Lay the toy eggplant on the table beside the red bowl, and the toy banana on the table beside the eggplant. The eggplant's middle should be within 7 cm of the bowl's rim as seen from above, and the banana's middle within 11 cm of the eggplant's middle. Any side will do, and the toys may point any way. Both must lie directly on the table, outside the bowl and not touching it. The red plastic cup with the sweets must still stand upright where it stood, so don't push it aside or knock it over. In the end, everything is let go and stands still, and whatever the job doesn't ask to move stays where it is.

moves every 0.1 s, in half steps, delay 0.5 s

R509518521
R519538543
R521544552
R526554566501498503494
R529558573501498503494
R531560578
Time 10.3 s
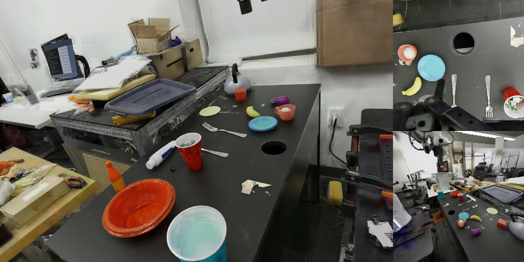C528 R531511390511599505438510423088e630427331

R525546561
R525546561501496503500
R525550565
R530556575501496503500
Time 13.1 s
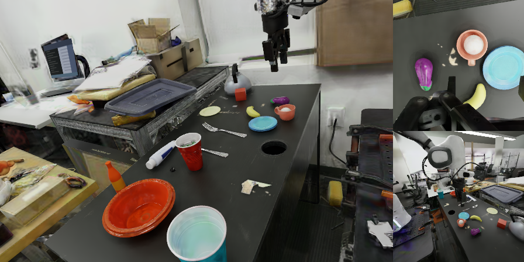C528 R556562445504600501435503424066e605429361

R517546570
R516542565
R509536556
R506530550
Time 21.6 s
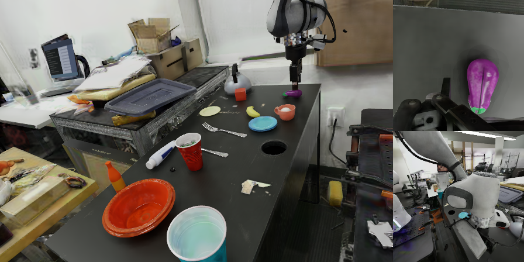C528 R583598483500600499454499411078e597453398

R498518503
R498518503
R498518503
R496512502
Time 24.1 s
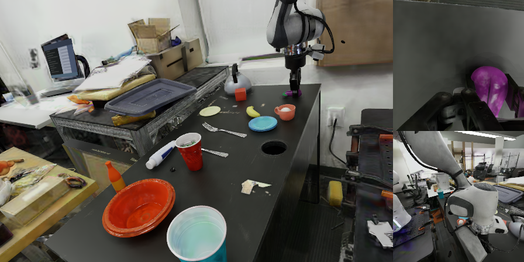C528 R582606484500600500455500411034e596458402

R501478498
R501456498
R497416494
R494378487498502499490
R474364453497504498490
R457364422497506498490
R447396400498506496490
R445428392496508495490
R451452393497508494490
R472470421497508494490
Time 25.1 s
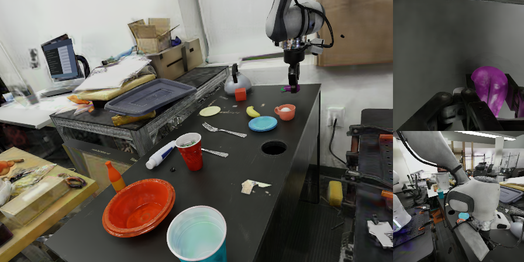C528 R580599485499600501455500411034e596454399

R474478429499508495490
R472480433500508496490
R462482427501508494490
R470482441503506495490
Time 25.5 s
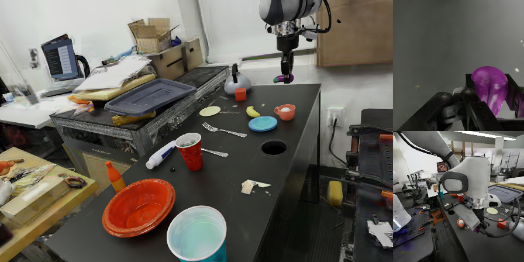C528 R571585474497600501454499411034e597444388

R464482438502506497490
R461482436504508498490
R454482427502508497490
R464482442502508497490
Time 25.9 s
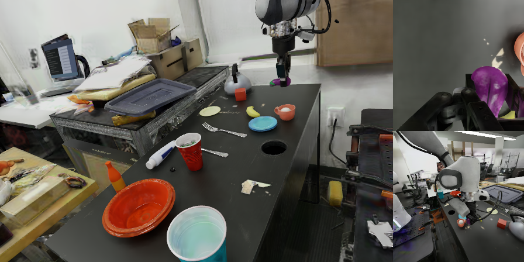C528 R564584463498600499452498412034e596440382

R462482438504508498490
R460482437504508498490
R453484429504508498490
R464484442504506498490
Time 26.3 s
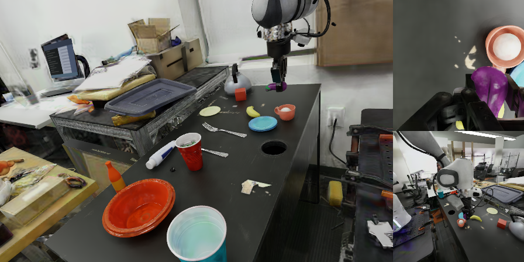C528 R558584454499600498451498413034e595438378

R461482440503508499490
R461482440503508499490
R454484432502508497490
R464484447502508497490
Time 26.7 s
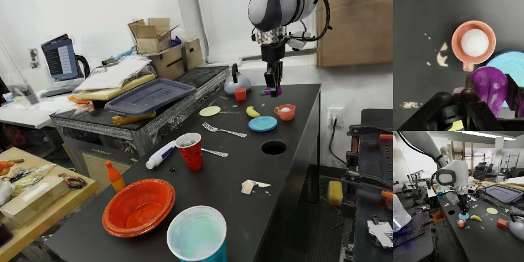C528 R551584444499600499449498414034e594436374

R460484442504508498490
R458484441504508498490
R452486431503508499490
R462486446503508499490
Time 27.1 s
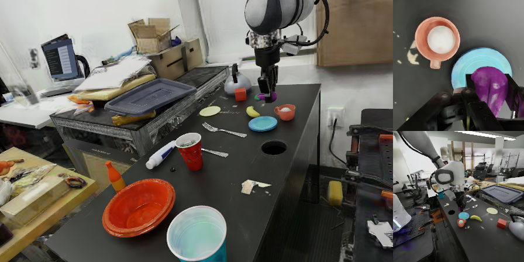C528 R543584435499600499448498415034e593435370

R461486443503508499490
R460484442504508498490
R453484433504508498490
R461484447504508498490
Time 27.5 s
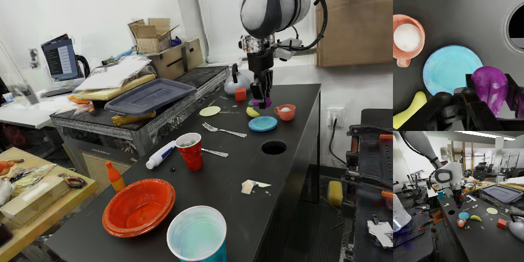C528 R536583426500600498446498416034e591434367

R460486445503508499490
R459486444503508499490
R452488435504508498490
R463488448504508498490
